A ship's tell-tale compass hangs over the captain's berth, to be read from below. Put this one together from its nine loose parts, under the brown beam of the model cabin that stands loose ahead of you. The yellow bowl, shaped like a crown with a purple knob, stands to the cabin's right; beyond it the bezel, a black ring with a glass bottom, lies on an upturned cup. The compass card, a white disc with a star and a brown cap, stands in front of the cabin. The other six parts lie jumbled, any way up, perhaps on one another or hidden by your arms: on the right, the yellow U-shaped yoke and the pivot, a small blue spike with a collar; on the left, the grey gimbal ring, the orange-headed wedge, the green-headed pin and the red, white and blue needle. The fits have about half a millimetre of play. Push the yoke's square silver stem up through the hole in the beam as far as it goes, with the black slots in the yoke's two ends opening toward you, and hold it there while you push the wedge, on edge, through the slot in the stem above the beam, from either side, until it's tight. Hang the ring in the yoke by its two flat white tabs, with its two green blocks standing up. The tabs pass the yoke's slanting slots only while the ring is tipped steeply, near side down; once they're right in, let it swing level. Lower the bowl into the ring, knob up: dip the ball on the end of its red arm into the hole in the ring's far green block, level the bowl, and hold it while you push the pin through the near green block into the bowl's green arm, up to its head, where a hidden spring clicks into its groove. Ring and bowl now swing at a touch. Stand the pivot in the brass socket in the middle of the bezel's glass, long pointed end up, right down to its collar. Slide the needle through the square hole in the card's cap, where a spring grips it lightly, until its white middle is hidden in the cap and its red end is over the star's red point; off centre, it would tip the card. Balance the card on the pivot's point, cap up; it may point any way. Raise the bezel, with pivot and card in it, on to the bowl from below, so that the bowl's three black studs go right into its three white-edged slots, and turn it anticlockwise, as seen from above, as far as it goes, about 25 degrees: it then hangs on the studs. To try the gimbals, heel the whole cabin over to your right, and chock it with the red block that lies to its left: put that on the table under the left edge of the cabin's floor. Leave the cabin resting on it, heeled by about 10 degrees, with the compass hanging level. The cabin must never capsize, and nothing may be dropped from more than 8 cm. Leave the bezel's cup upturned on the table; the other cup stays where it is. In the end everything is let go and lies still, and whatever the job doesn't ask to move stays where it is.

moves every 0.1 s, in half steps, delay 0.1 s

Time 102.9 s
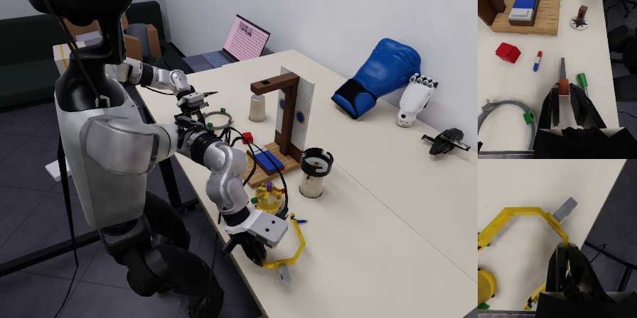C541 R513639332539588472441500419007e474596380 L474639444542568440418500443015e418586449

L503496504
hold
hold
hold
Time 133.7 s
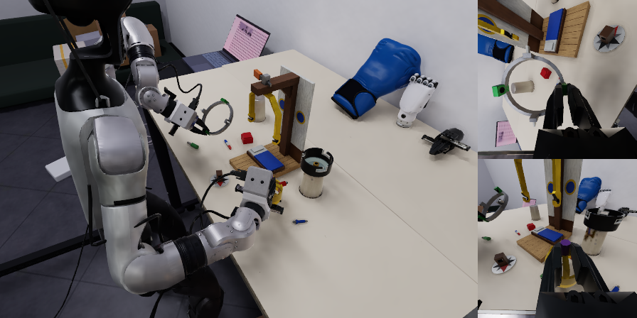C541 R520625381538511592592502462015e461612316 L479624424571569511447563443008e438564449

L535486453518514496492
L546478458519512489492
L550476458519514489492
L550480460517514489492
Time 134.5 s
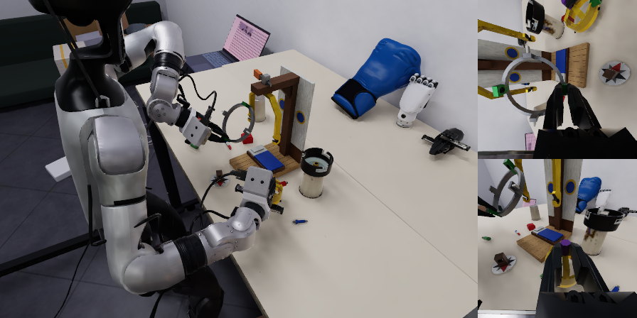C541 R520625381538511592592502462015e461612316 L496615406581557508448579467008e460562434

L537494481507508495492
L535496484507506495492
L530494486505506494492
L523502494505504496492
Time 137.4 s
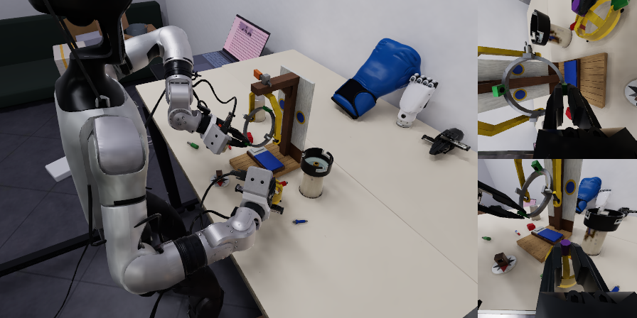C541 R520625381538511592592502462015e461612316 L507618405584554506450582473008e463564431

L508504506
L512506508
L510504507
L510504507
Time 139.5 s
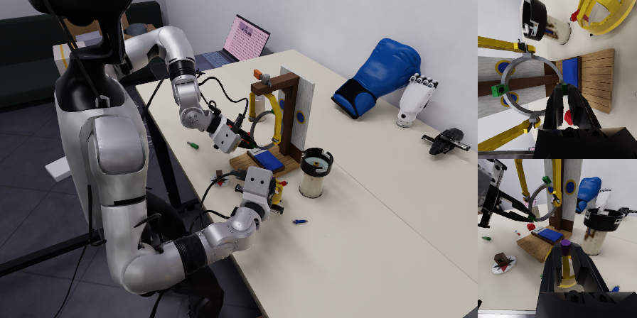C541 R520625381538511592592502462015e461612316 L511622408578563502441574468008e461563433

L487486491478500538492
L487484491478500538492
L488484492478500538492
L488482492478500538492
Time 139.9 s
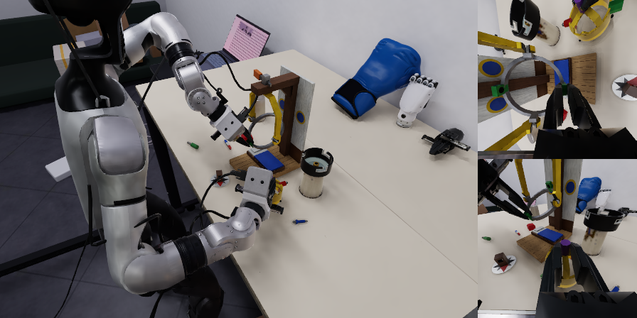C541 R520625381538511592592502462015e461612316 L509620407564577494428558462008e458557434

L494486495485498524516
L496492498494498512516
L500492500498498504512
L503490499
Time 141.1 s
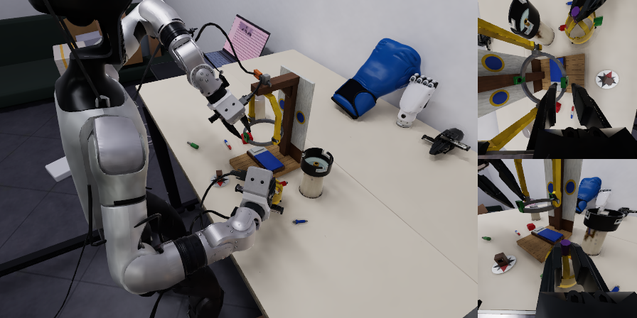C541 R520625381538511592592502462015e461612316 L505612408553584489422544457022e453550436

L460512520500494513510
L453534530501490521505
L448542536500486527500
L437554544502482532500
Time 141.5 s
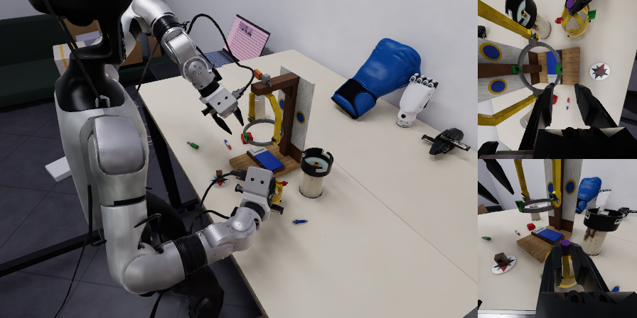C541 R520625381538511592592502462015e461612316 L499611411549587491421540454032e449549438

L433558547501480534500
L440552539501484530500
L439550541501484530500
L435554543500484531500
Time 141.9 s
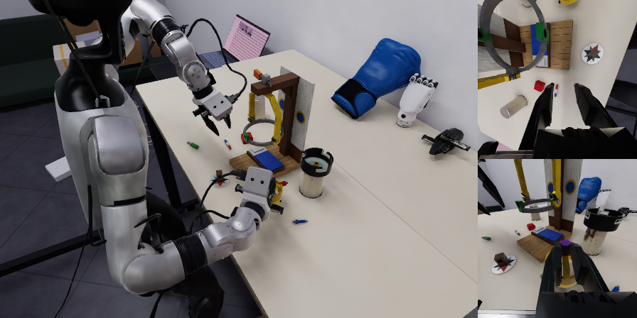C541 R520625381538511592592502462015e461612316 L491618418536593497420529447032e447551440

L436552541500484531500
L435552543500484531500
L439548545501484530500e487530520
L441546544502484528500e488530519
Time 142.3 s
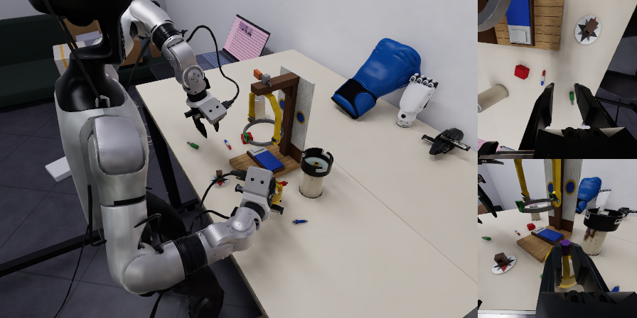C541 R520625381538511592592502462015e461612316 L480626426518598499423514438032e445553443

L459532528502490519500
L469524522502492514500
L464528522501492516500
L463530524500492518500
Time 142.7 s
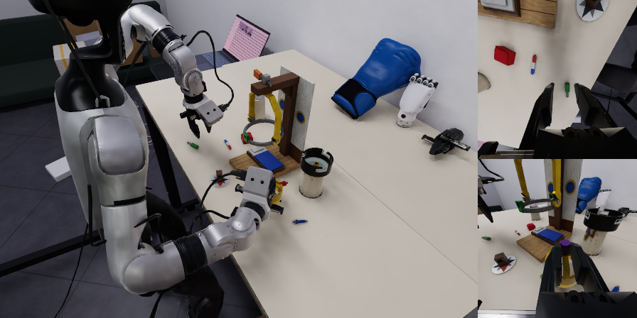C541 R520625381538511592592502462015e461612316 L475630430511599501425509434032e444556445

L467526521501492516500
L470524519500494513500
L470522514501494512500
L473520513501494512500
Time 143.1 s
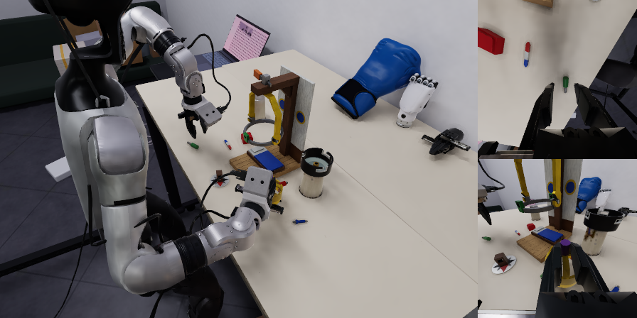C541 R520625381538511592592502462015e461612316 L472632433505600501427504431032e443557445

L474520511501494512500
L471520512501494512500
L473518509499496511500
L479516505498498508500
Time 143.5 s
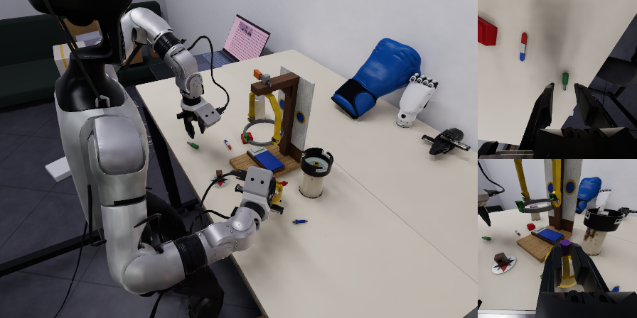C541 R520625381538511592592502462015e461612316 L470633435502600502429503430032e443558446

L482514504499498506500
L483512503
L484512501499500506500
L484512501499500506500
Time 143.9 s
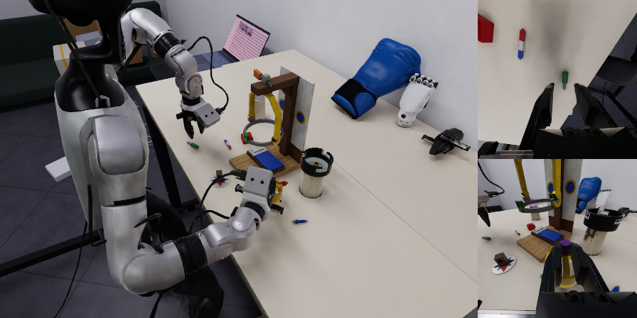C541 R520625381538511592592502462015e461612316 L469634435500600502430502429032e443558446

L488508501
L494504499
L496502498
hold
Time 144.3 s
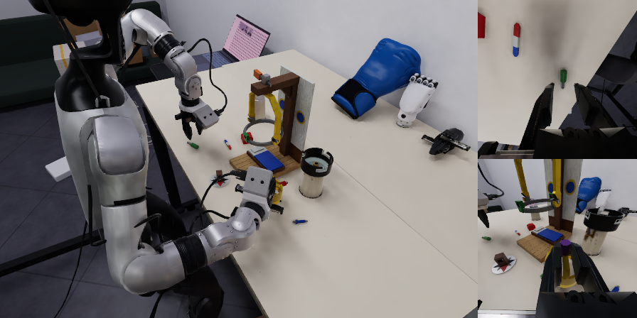C541 R520625381538511592592502462015e461612316 L468635436499600502430501429032e443559446

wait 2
L498518499
L498530499
L499534502
L504526505
L505522503
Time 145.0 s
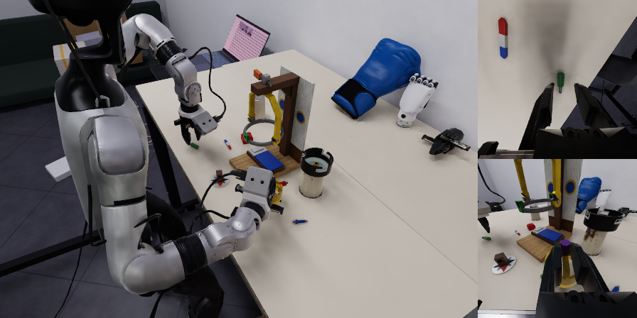C541 R520625381538511592592502462015e461612316 L467640435497600501429499429032e444562446

L505518503
L504516505
L504512505
L505512503
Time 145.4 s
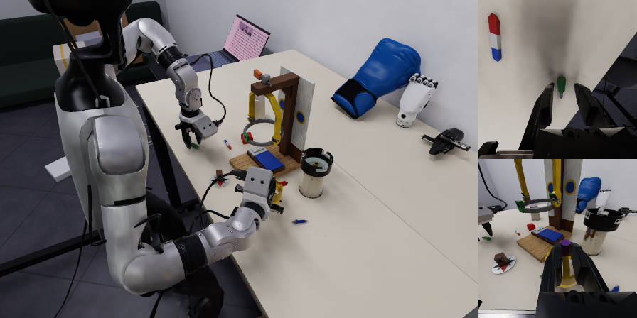C541 R520625381538511592592502462015e461612316 L467643435498600501429499429032e445564446

L504514502
L503510504
L503504504
L503500504
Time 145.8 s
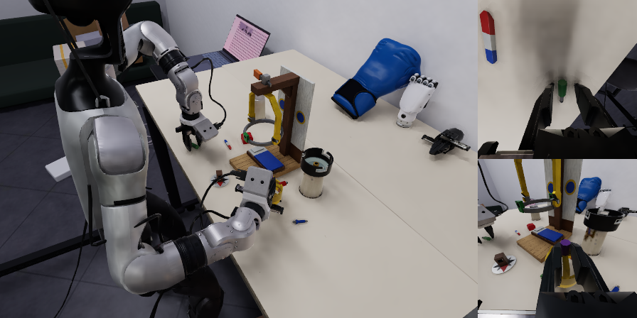C541 R520625381538511592592502462015e461612316 L467646435498600501429499429032e446566446

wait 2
L504500502
hold
L502500501502502501468
L502500501501502503468
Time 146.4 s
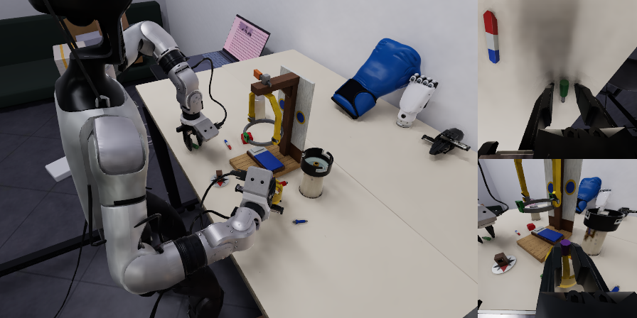C541 R520625381538511592592502462015e461612316 L468646435498600502429500429025e446566446

L502500501500500500482
L502500501500500500488
L502500501500500500488
L500500500500500500488
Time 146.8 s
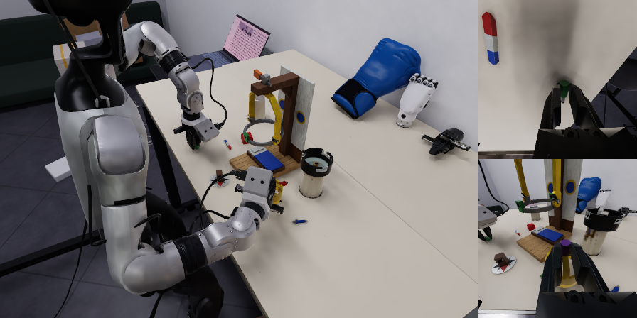C541 R520625381538511592592502462015e461612316 L468646435498600501429499430012e446566446

L500486500
L500474500
L502462501
L503458499
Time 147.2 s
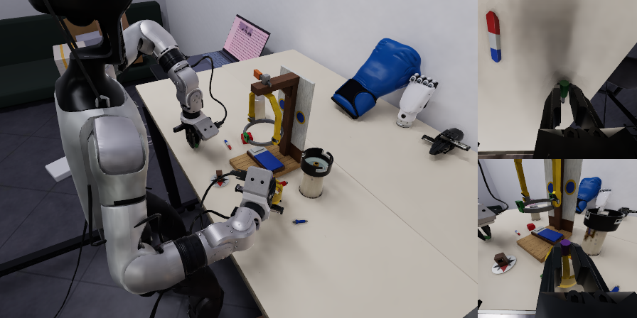C541 R520625381538511592592502462015e461612316 L467643436498600502429500430012e445564446

L504470497
L505484496
L507490495
L509490496
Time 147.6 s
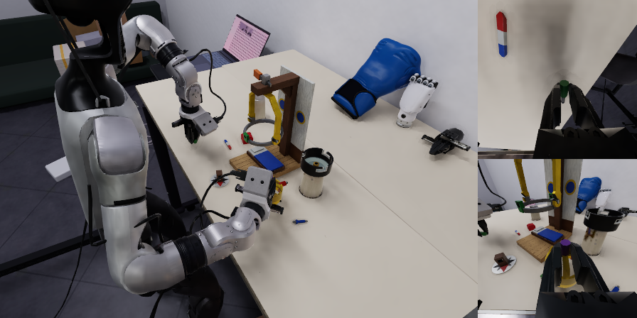C541 R520625381538511592592502462015e461612316 L467641436497600502429499430012e444562446

L508490497
L509490496
L506494496
L503496499
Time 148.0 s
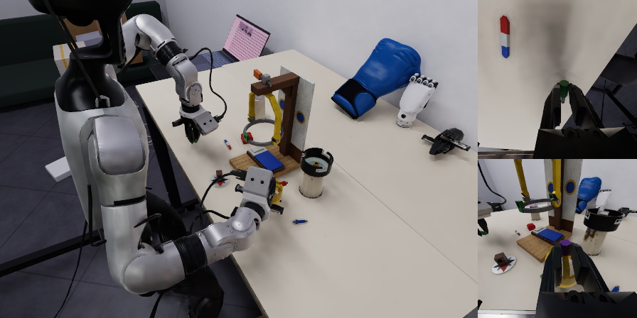C541 R520625381538511592592502462015e461612316 L467640436498600502429499430012e444562446

hold
hold
hold
hold
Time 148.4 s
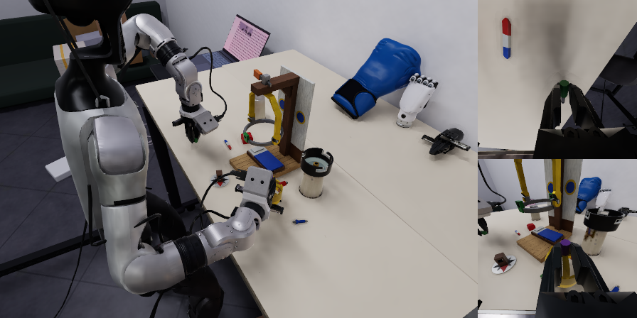C541 R520625381538511592592502462015e461612315 L468639436498600501429500429012e444561446

R480478499504502500490 L505496496501510494490
R459456497511504501490 L511490492501518489490
R445436499516506499490 L514488489501526485490
R446428504519506498490 L514488489501528485490
R447426507520506501490 L513488488501528485490
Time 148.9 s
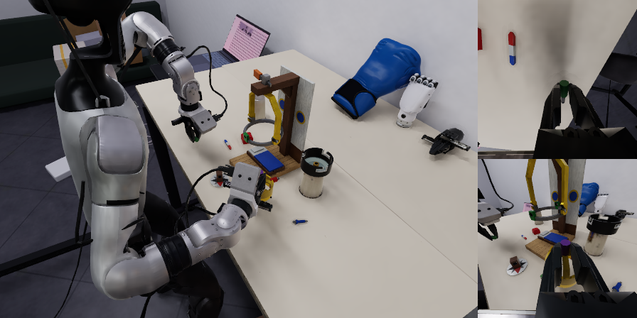C541 R513619380541507591591504459015e454610312 L469638434504600501423504437012e443560447

R446426508519506503490 L510488489502528487490
R446426513518504505490 L510488489502528487490
R447426516517504506490 L510490489502528487490
R446430517518502509490 L510490489500528487490
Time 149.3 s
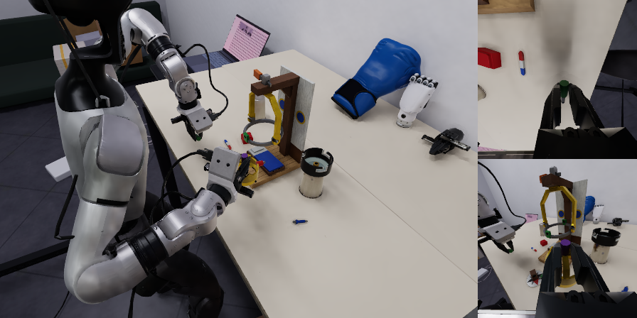C541 R503605381545498589589510456015e449606308 L472635432514599500413512451012e440558447

R450432528512500513490 L511490488500528487490
R455434540506498514490 L511488488501530485490
R458440546506494514490 L509490487501528485490
R469460520510500521490 L505494491500520491490
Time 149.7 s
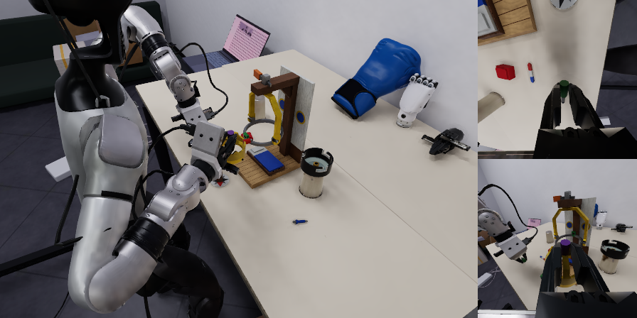C541 R496595387541497591591509459015e459597304 L474632430521598498409519464012e438557447

R510478521510512530490e631414565 L505494489502520492490
R503504517494508526490e593438563 L503498495500514496490
R502510535481502524490 L505496494502518492490
R508540538467504530490e566424590 L506494492501520489490
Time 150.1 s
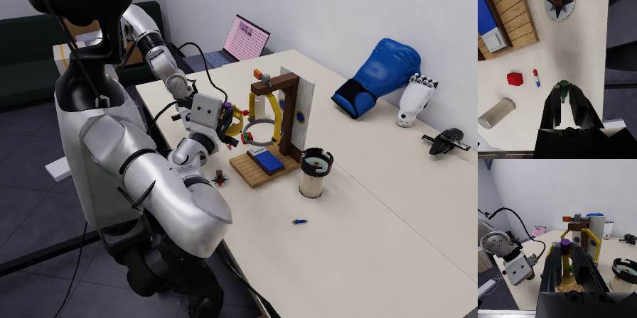C541 R497584394541491591591513460015e490574311 L475631428526596496407524473012e436556448

R521542551464500522490 L509490487500526487490
R538554549461502514490 L510488485500530487490
R551546549467504503490 L509490487500530487490
R559526548478502495490 L510488485501534485490
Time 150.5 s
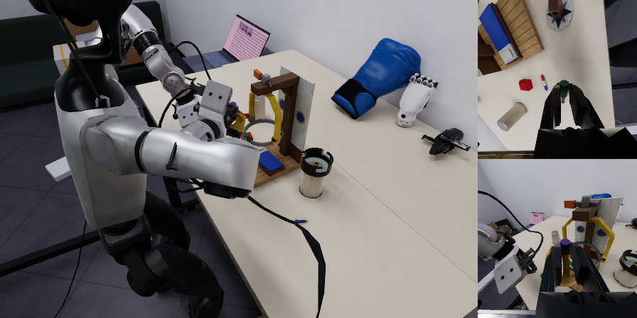C541 R500590403540513591590515459015e499564325 L477629427533594492406532486012e433556448

R560516544486502497490 L510486480502538483490
R562506536494502499490 L512484477501542480490
R560500533497500501490 L512484477501542480490
R559494530499502502490 L512484477501542480490
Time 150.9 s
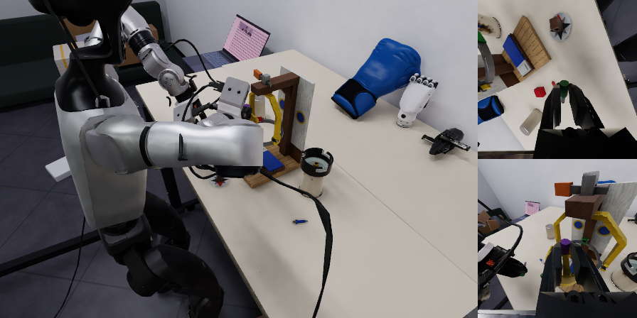C541 R508595410539523589590513458015e501561331 L480625424541590484410542506012e430555449

R556492531499500502490 L513484480501542480490
R538486522 L512484481501542480490
R525482513 L512484481501542480490
R511480510504500493490 L513484480501542480490
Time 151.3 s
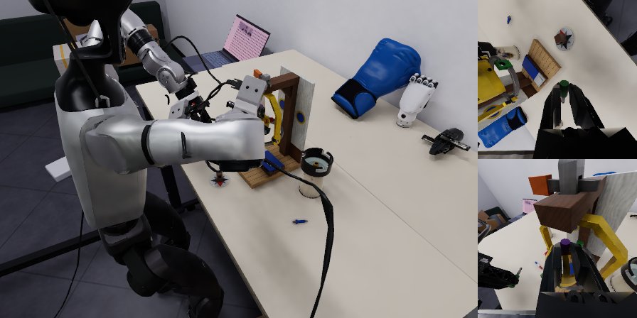C541 R515597413538527588589516457015e501561333 L483621420547584473420554527012e427555449

R511480510505500491490e502508496 L511484479501542480490
R509480509505500491490e502508496 L511482479501540480490e498510504
R510478507505500491490 L511482479501542480490e501510503
R509480505504500493490 L512484481500538482490
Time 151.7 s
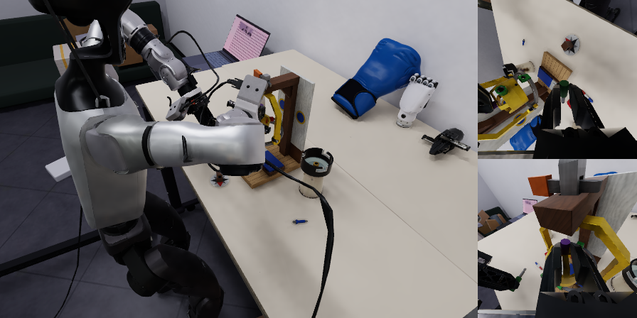C541 R515596414538526589589515457015e502562332 L486617416550578462436563545012e426555449

R505490503 L508490484501534485490
R502496501 L504496484499528488490
L498502490498516495490
L498502490499514497490
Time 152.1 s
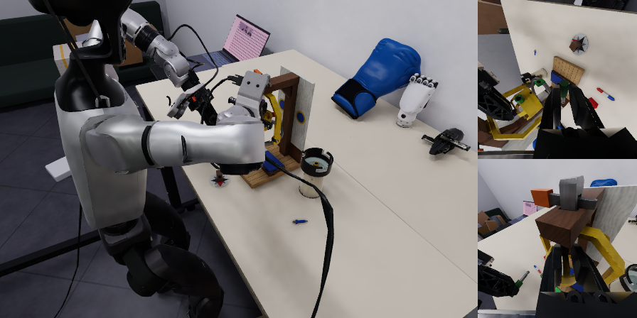C541 R516594414539524589590513458015e501561332 L488614414551573454453568556012e427556449

L499502488498518495490
L501500489499520493490
L501500489498520495490
Re501512494 L499504493498512499490
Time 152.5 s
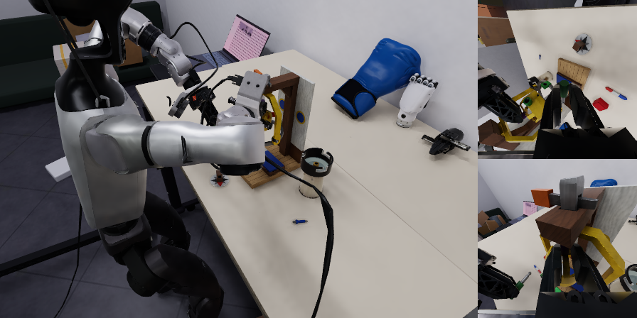C541 R516594414539524589590513458015e501562332 L489612412549570448464571561012e429556449

Re501512494 L497506496
L495508497
R501494503 L495510497
L495508497
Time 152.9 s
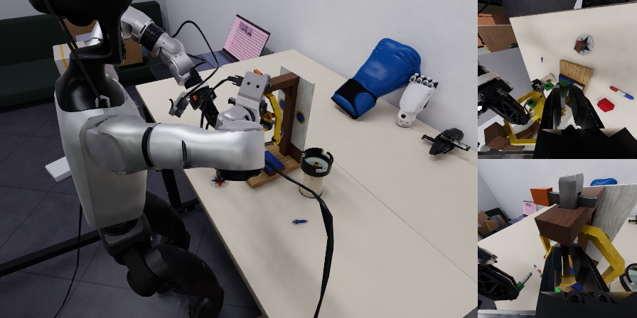C541 R516594414539524589589514457015e501563331 L489612412548570447466571562012e430556449

L495508497
L496506498
L498506499
hold
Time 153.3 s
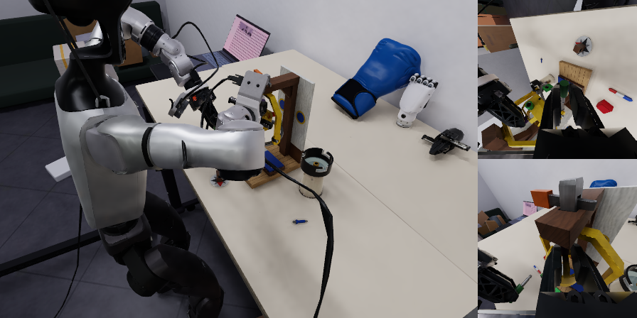C541 R516594414539524589590513458015e501563331 L489613412547570446466571562012e430556449

hold
hold
hold
R502506496498494513490
R503510495495488522490
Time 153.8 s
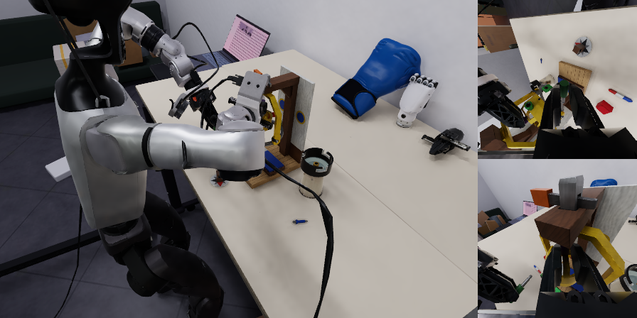C541 R516594414538524589590514459015e501563331 L489613412547570446465571562012e430556449

R506514496494492526490
R507512504494496521490
R504506505495498513490
R504506505497498510490e503514499
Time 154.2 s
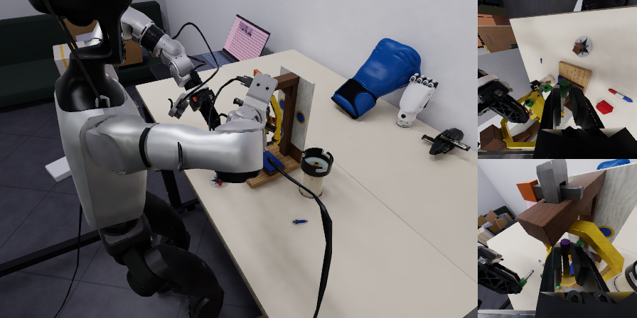C541 R517597413530532590589524461015e501562329 L489613412547570446465571562012e430556449

R505508507498498508490e504518497
R506506505499500506490
R507498508
R504504509
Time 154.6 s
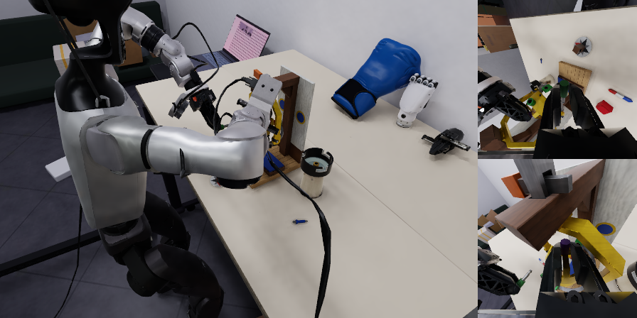C541 R519598414529534589588527461015e501564329 L489613412547570446465571562012e430556449

R504506506
R500502504e503512499
R498500504e501510498
hold
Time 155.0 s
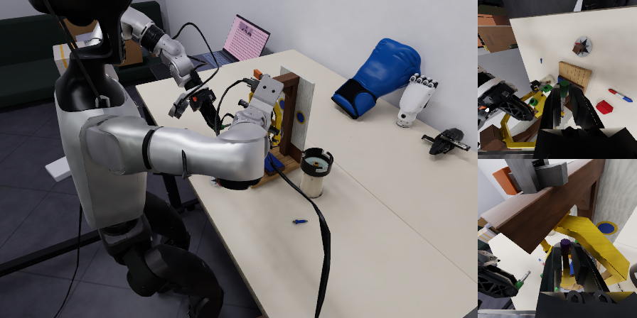C541 R519600414528535589588528461015e501565330 L489613412547570446465571562012e430556449

R500492504
R499496502
R499496502
hold
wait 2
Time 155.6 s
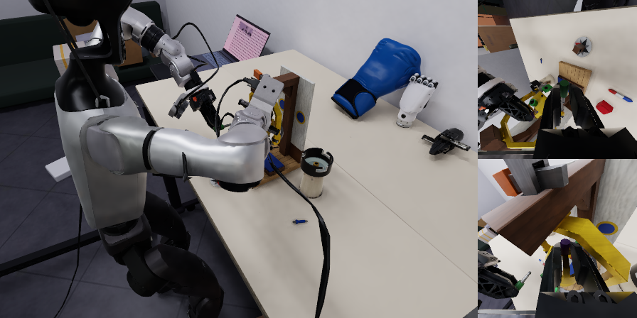C541 R519600415529535589588528461015e501566330 L489613412547570446465571562012e430556449

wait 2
R500502500499500497490
R502504501500500496490
R501504503501500494490
R502504501
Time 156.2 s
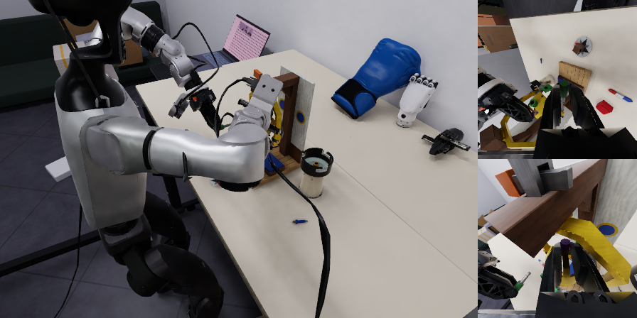C541 R519599415529534590589526462015e502566330 L489613412547570446465571562012e430556449

R504508497505502491490
R502510496507502486490e501534494
R499510497508500484490e500534491
R500500500505496485490
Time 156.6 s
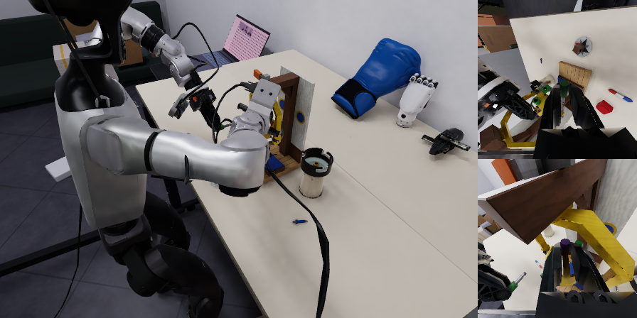C541 R519602414532530590590521461015e502569330 L489613412547570446465571562012e430556449

R501492503508494484490
R501502498508494484490
R500508496508494484490
R498508495508492484490
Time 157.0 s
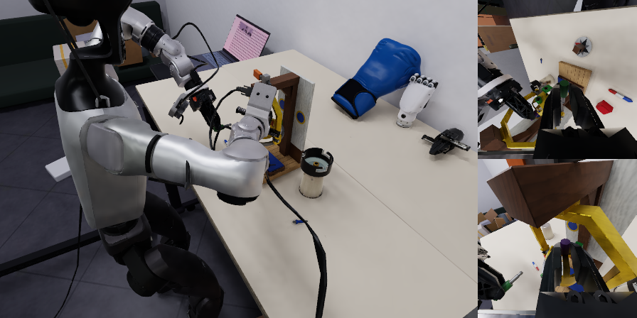C541 R519601415530523592593515466015e502572329 L489613412547570446465571562012e430556449

R498506495507492486490
R498506495506494488490
R499508497505496489490
R499508497505498491490
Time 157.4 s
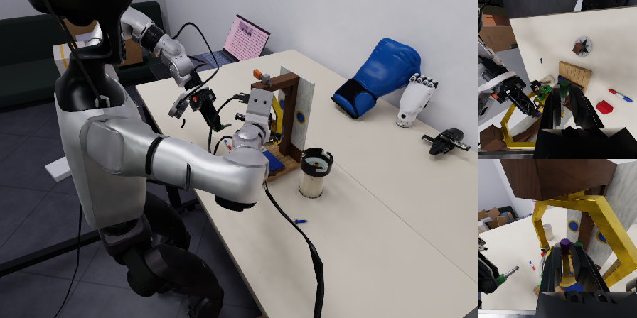C541 R519602414528517595595507471015e501574328 L489613412547570446465571562012e430556449

R497508496504500493490
R497508496505502494490
R496510495505502496490
R496512495505500494490
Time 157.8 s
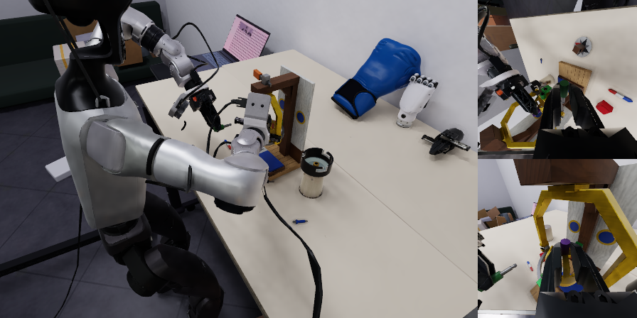C541 R518603414528513595596504471015e501576329 L489613412547570446465571562012e430556449

R496508495
R497508496
R499504497
R499506497
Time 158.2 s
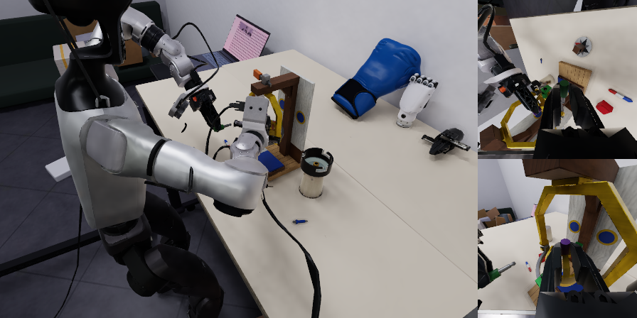C541 R518603414528510595596501471015e501578329 L489613412547570446465571562012e430556449

R499506497
R499506497
R499506497
R499504497
hold
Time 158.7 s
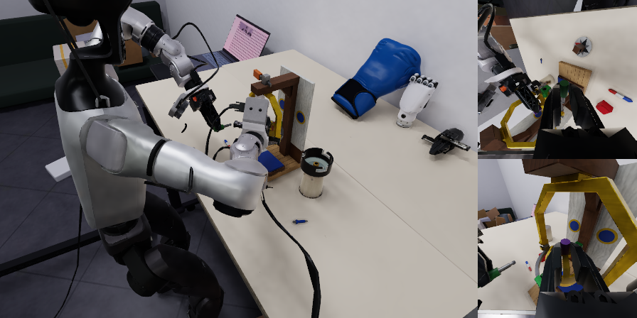C541 R518604414529511595596502471015e501578329 L489613412547570446465571562012e431556449

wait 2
L509498478
L518498460
R500500500499498502490 L525496452
L523494460498496499490
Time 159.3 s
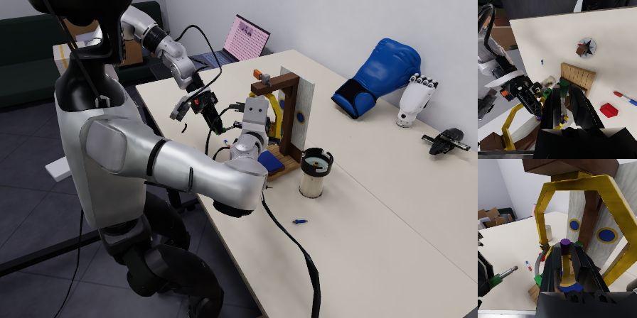C541 R518604414529511595596502471015e501578329 L490613407546570446466570562012e433556448

L516496477498494499490
L512496481
L512498481
L510498480
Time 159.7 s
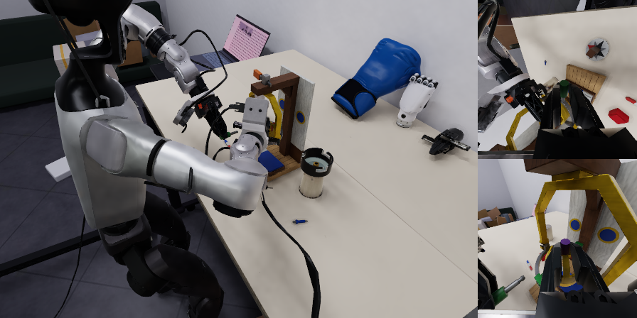C541 R518604414528511595596502472015e501578328 L493613403547570447465571562012e437556447

L509498482
L508496484
L508496484
L509496487
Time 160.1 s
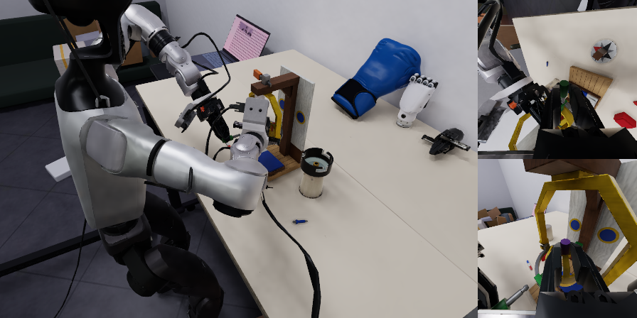C541 R518604414528511595596502472015e501578329 L495613400547570446465571561012e440556447

L507498490
L505498496
hold
hold
